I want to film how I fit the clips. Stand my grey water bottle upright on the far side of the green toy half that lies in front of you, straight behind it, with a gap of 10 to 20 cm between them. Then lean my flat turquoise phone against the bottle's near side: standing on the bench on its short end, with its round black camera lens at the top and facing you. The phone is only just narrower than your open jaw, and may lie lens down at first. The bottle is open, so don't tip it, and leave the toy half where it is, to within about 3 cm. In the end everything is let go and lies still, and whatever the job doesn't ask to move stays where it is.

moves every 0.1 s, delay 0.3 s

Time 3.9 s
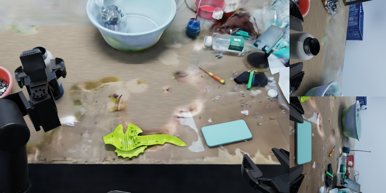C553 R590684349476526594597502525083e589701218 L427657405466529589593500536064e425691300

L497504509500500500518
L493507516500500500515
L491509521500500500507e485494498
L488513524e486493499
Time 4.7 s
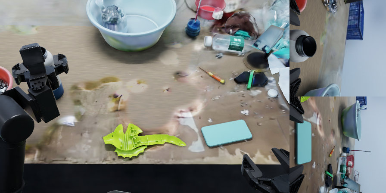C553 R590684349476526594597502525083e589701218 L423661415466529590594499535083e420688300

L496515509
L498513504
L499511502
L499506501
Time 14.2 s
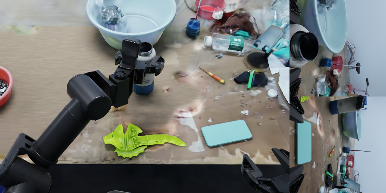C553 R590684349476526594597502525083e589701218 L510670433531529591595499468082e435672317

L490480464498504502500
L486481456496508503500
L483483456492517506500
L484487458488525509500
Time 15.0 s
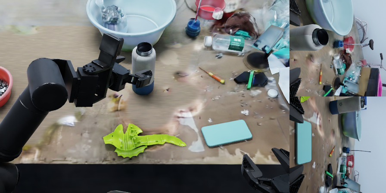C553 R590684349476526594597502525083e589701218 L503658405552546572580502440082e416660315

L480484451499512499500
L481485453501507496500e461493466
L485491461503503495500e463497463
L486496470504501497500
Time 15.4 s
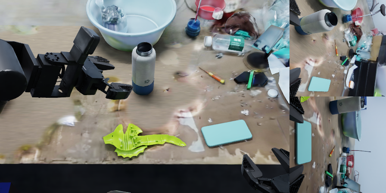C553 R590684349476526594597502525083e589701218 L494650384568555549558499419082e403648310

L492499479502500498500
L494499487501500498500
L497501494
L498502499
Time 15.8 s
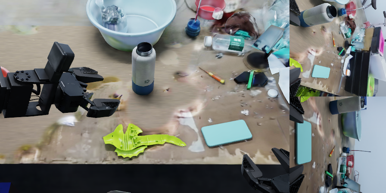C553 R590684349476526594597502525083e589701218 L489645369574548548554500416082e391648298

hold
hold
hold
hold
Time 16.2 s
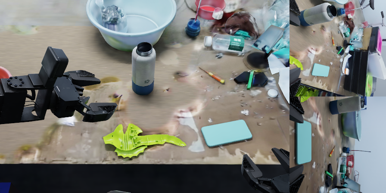C553 R590684349476526594597502525083e590700218 L487645367575547548554500416082e388648295

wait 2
R499502502499497496500
R498503505497494492500
R496507509495488487500
R495509511494484483500e557467514
R494512514493480479500e564455522
R493515516491476477500
R492517517491474479500
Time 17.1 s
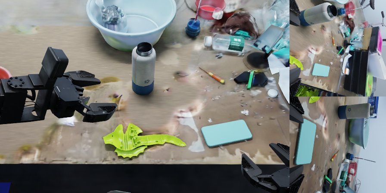C553 R588685352468534588592489537083e603694222 L487645367575547548554499416082e388648295

R493517518491473481500
R494518519490472484500
R495517521489471485500
R496518522488470488500
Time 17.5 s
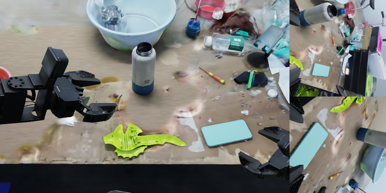C553 R584690358453556568565470570083e627672236 L487645367575547548554499416082e388648295

R497518522487470490500
R503520522486474492500
R507516516490485494500
R505520517489484494500
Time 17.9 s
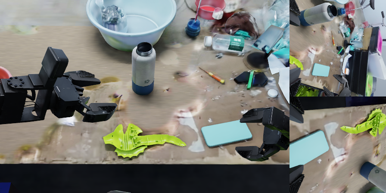C553 R579696366441574532520475595083e636644262 L487645367575547548554499416082e388648295

R498521515487481497500
R496523520489483498500
R503525510493492498500
R503522507
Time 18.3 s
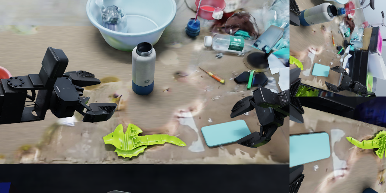C553 R578701372441581500488492599083e625621291 L487645367575547548554499416082e388648295

R502511502
R500503500
hold
hold
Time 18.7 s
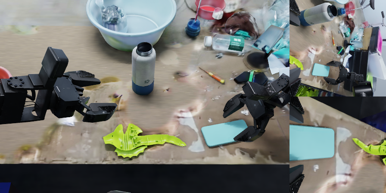C553 R578709376443581487477500597083e615628306 L487645367575547548554499416082e388648295

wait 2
R500503499
R499506497
R499510497
R500512498
R501511499
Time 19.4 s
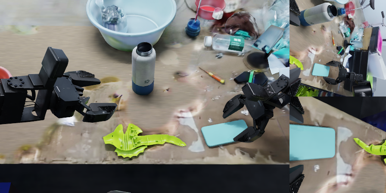C553 R578710376443581487477499597083e614628306 L487645367575547548554499416082e388648295

R500509500
R500506501
R500504500
R500502500
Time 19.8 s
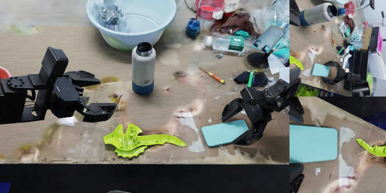C553 R578714375443581487477500597083e614630306 L487645367575547548554499416082e388648295

R500502500
R500502500500500500482
R500501500500500500482
R500501500500500500485
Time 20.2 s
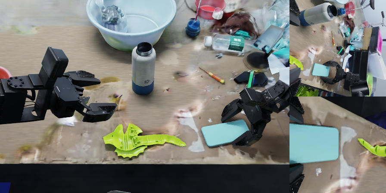C553 R578715375443581487477500597083e614631307 L487645367575547548554499416082e388648295

R500501500499500500487
R500501500499500500487
R500501500500500500487
hold
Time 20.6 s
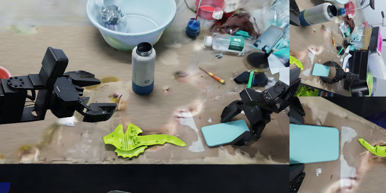C553 R578716375443581487477500597078e614631307 L487645367575547548554499416082e388648295

hold
hold
R500493500
R500485500
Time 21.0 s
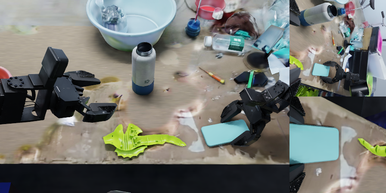C553 R578716375443581487477500597078e614631307 L487645367575547548554499416082e388648295

R492471501497505503490
R484464502494510505490
R471462502488518509490
R461463502483525512490
R458464501481525512490
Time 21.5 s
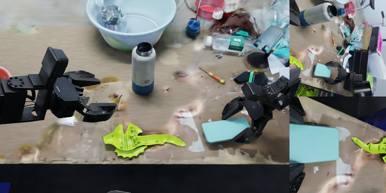C553 R576708375440579487483503598078e615627305 L487645367575547548554499416082e388648295

R458463500480524513490
R458463501478522514490
R459465500477521515490
R458465501476519515490
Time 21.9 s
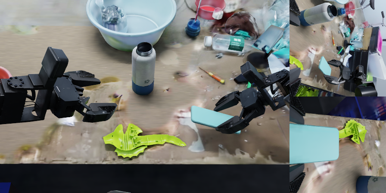C553 R561694377424564494516528595078e616621302 L487645367575547548554499416082e388648295

R459464500475517515490
R459465503474516516490
R461466503473515517490
R462467502473512516490
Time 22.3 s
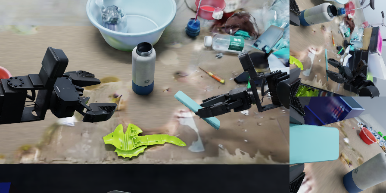C553 R543679378410543501532565569078e615618302 L487645367575547548554499416082e388648295

R462467502473510517490
R467472502477508515490
R473479501480506513490
R481485501486504509490
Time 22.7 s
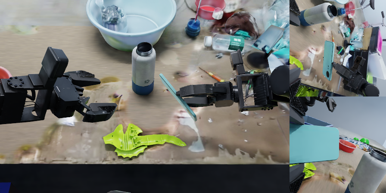C553 R526664379402520508522593530078e611618306 L487645367575547548554499416082e388648295

R487492499491502506490
R494495500495501503490
R498499499
R500498500
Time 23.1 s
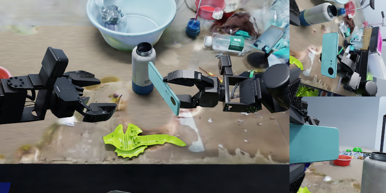C553 R516656380401506514507600505078e609619308 L487645367575547548554499416082e388648295

R500497501
R500496501
R500496501
R500497501
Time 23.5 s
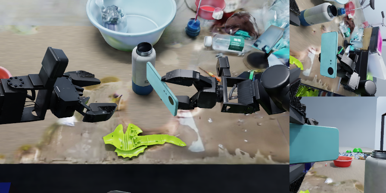C553 R515656380401505514506600502078e609619309 L487645367575547548554499416082e388648295

R500497501
R500497501
R500497501
R500497501
R500497501
R500498500
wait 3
L502501500505499502500
L504502500509498504500
L507503500515498508500
L509503501520498510500
L513505500524499514500
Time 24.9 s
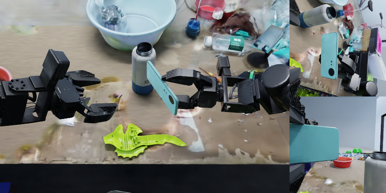C553 R515655380401505514505600502078e609619309 L488645367573546551555504417082e388649294

L515507500527499517500
L519508498527501518500
L520510497526502519500
L521510498527504520500
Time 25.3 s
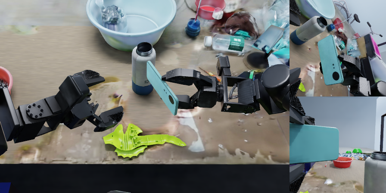C553 R515655380401505514505600502078e609619309 L491646369563538567555540426082e388651293

L523509498527506521500
L523512497525510519500
L523513497525513518500
L520517499524517514500
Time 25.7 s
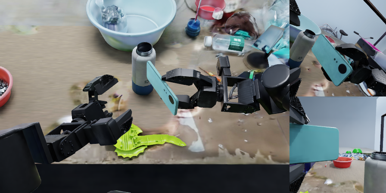C553 R515655380401505514505600502078e609619309 L498648369557523579537579451082e389652295

L521518499522521511500
L514519504518522507500
L515515503516524502500
L518509510511517500500
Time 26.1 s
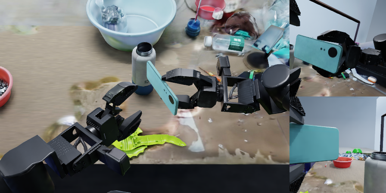C553 R515655380401505514505600502078e609619309 L508650368571505570511598482082e386649291

L525508513505510501500
L523501508502505500500
L514499507e511508512
L507499503e505506505
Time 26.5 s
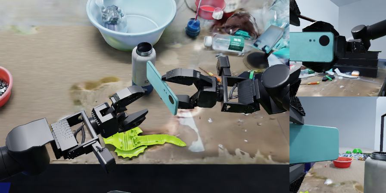C553 R515655380401505514505600502078e609619309 L516655370588495548505600500082e387651292

L503499500
hold
hold
L502499499
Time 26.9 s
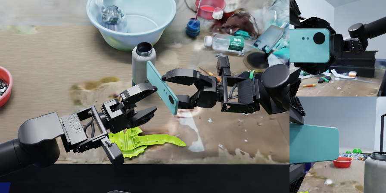C553 R515655380401505514505600502078e609619309 L521655372589495546505600501082e391653297

L502499499
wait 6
L502499501
L504499502
L507499503
L509498505
L510498505
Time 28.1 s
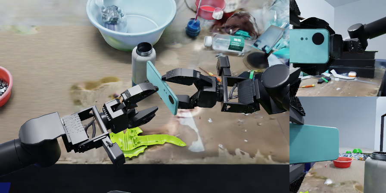C553 R515655380401505514505600502078e609619309 L522655372589495545506600501082e392653298

L509498506
L508498506
L507498506
L505499504
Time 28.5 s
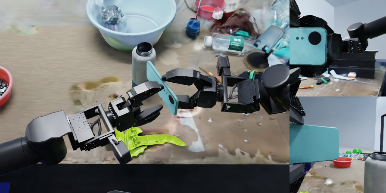C553 R515655380401505514505600502078e609619309 L526654374589495545506600501082e394654301

L503499503
L501499502
hold
L500500501500500501482
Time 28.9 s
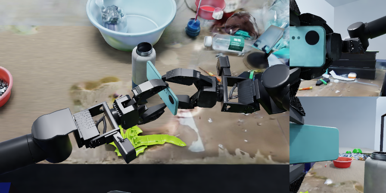C553 R515655380401505514505600502078e609619309 L529654375589495545506600501082e397654303

L500500501500500501482
L500499501500500500485
L500500500500500500487
L500500500500500500487
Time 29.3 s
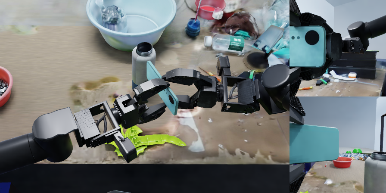C553 R515655380401505514505600502078e609619309 L529654376589495545505600501079e397654303

L500500500500500500487
R500500500500500500514
R500500500500500500505
hold
hold
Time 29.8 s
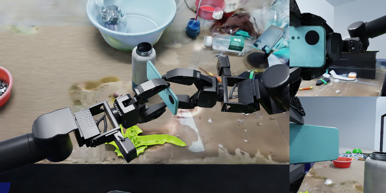C553 R515655380401505514505600502078e609619309 L529654376589495545505600501078e397654303

R509501499
R517501498
R532499498
R542497496
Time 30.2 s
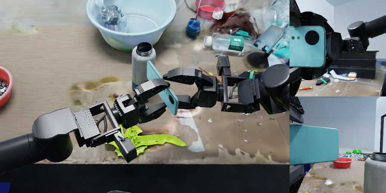C553 R515654379401504514505600502082e609619308 L529654376589495545505600501078e397654303

R545494496
R542492495
R530493497
R519495499
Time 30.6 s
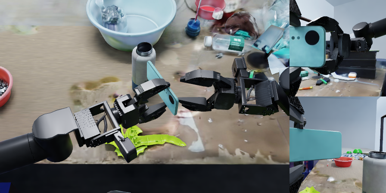C553 R529653377401504513505600502082e613620305 L529654376589495545505600501078e397654303

R509499499
R504500500
hold
hold
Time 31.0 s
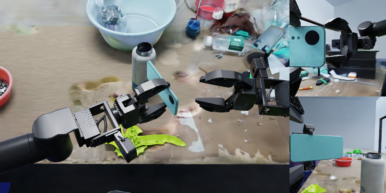C553 R539651375401504514505600502082e617620301 L529654376589495545505600501078e397654303

R500502500
R500502500
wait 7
L498501504497496498490
L497502508494492497490
L496505512490485495490
L496507515487481493490
L497509516484478490490
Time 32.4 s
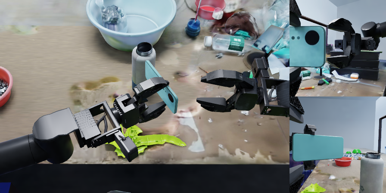C553 R540651375401504514505600502082e617620301 L528654377587495550506600498078e398655304

L494510520482474488490
L495510519483474486490
L495510519484475484490
L494512520484475481490
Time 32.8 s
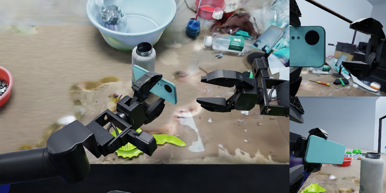C553 R540651375401505514505600502082e617620301 L524658387566500575521596482078e405661307

L492514522485474478490e578549497
L491518521486475476490
L490522520487476475490
L487525520488478473490
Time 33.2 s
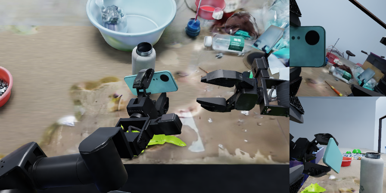C553 R540651375401505514505600502082e617620301 L520662396533508594551582475078e430677312

L487528519489480471490
L482529521490480466490
L480532520490481462490
L483534514492489470490
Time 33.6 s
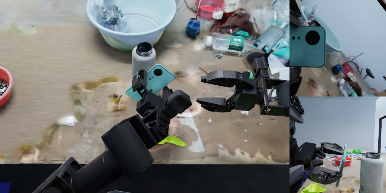C553 R540651375401505514505600502082e617620301 L517669404506517598581557485078e454689307

L488529508495495476490
L491522504496497483490e484508493
L493516502497498489490e481501499
L498506502500500496490
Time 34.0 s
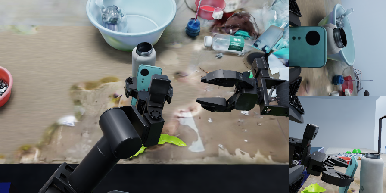C553 R540651375401505514505600502082e617620301 L510680411497528596599513499078e453692304

L502502500
L502501499
L502501499
L502501499
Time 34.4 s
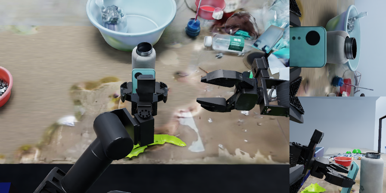C553 R540651375401505514505600502082e617620301 L508685412498532595600499502078e449694303

L502501499
L502501499
L502501499
hold
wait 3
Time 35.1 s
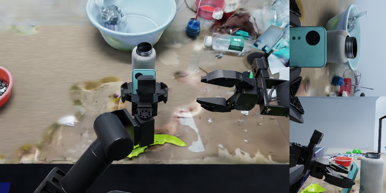C553 R540651375401505514505600502082e617620301 L508685412499532595600499502078e449694303

L500501502
L500502504
L499505507
L499505510e488488511
L499505508e486486513
L498504507
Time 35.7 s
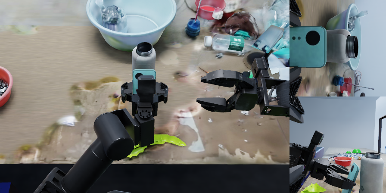C553 R540651375401505514505600502082e617620301 L508686413499532595600499501078e448693303

L501502504
L500501502
hold
hold
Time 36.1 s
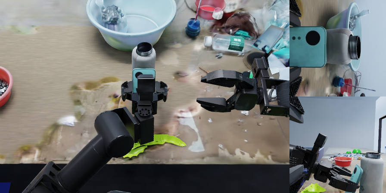C553 R540651375401505514505600502082e617620301 L508688416499531595600499501078e445691305

L500501500499499500514
L500501500499499500505
hold
Le489491507
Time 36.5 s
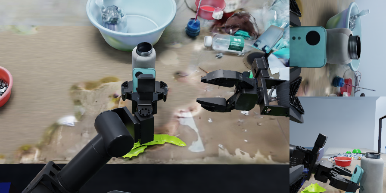C553 R540651375401505514505600502082e617620301 L508688416499531595600499502078e445690306

L499499495e486491507
L499496491
L502494483
L502493477
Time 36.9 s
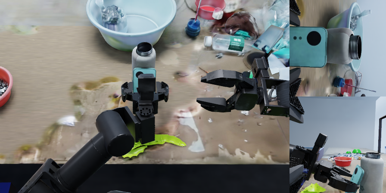C553 R540651375401505514505600502082e617620301 L508688416498532595600498502082e444689307

L501493471
L501491469e490504495
L501492473e491502496
L502494478
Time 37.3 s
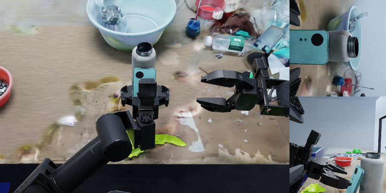C553 R540651375401505514505600502082e617620301 L508685408498532595600499502082e441689306

L501497484
L501500490
L500501495
L500502498
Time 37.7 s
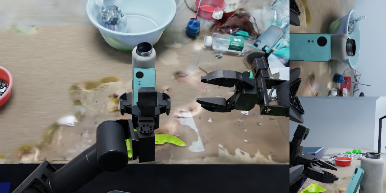C553 R540651375401505514505600502082e617620301 L508681398498532595600499503082e439690305

L500503499
L500502499
L500502500
L500502500
